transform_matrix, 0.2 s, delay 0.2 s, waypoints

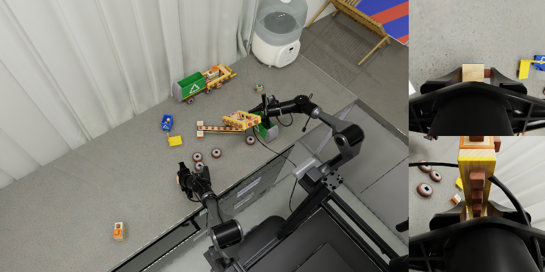R 367 -139 227, 55 79 -26, 60 -16 79, 31. L 358 267 73, 59 7 -81, 79 -27 55, 42. Camera -135 486 1302, 43 -30 -85, -58 -81 0
right matrix: -0.581 0.597 0.552 0.367 0.590 -0.159 0.792 -0.139 0.561 0.786 -0.260 0.227; gripper: 0.031
left matrix: 0.181 0.790 0.586 0.358 0.960 -0.271 0.067 0.267 0.212 0.551 -0.807 0.073; gripper: 0.042

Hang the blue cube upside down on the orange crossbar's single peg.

right matrix: -0.584 0.598 0.549 0.367 0.584 -0.159 0.796 -0.139 0.563 0.786 -0.256 0.227; gripper: 0.000
left matrix: 0.043 0.709 0.704 0.360 0.995 0.033 -0.094 0.265 -0.090 0.705 -0.704 0.074; gripper: 0.000
